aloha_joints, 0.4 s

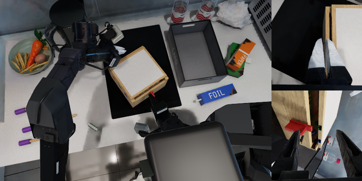R joints 62 114 -24 -74 -54 -86, 291 -60 129, 90 15 -42, 40 14 91, 47. L joints -26 137 -133 31 -27 36, 514 5 143, 28 -71 -65, -93 -36 0, 0. Camera 162 40 743, 29 -7 -96, -24 -97 0
[-0.447, 2.387, -2.319, 0.546, -0.463, 0.632, 0.00, 1.088, 1.983, -0.421, -1.298, -0.942, -1.497, 0.47]

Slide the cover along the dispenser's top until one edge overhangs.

[-0.445, 2.396, -2.266, 0.493, -0.474, 0.640, 0.00, 1.090, 1.983, -0.422, -1.296, -0.942, -1.497, 0.46]
